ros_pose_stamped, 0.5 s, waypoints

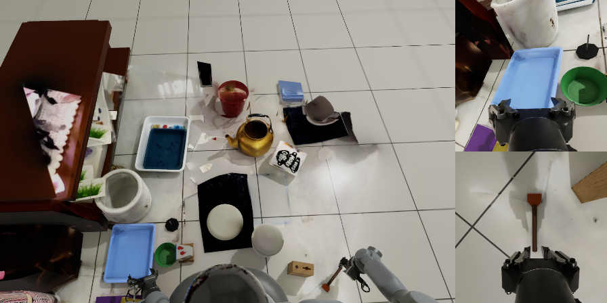R 194 -576 45, 0 0 -100, 73 68 0, 24. L 209 409 123, 48 48 -74, 30 -88 -38, 92. Camera 66 -1 1542, 48 -2 -88, -4 -100 0
right_pose: {position: {x: 0.1936, y: -0.5759, z: 0.0454}, orientation: {x: 0.400, y: 0.917, z: 0.002, w: 0.000}}
right_gripper: {position: 0.0244}
left_pose: {position: {x: 0.2094, y: 0.4091, z: 0.1231}, orientation: {x: -0.927, y: -0.091, z: -0.282, w: 0.230}}
left_gripper: {position: 0.0915}

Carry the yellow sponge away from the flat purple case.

right_pose: {position: {x: 0.1936, y: -0.5760, z: 0.0453}, orientation: {x: 0.399, y: 0.917, z: 0.001, w: 0.000}}
right_gripper: {position: 0.0242}
left_pose: {position: {x: 0.1765, y: 0.4283, z: 0.1210}, orientation: {x: -0.890, y: -0.278, z: -0.276, w: 0.232}}
left_gripper: {position: 0.0918}
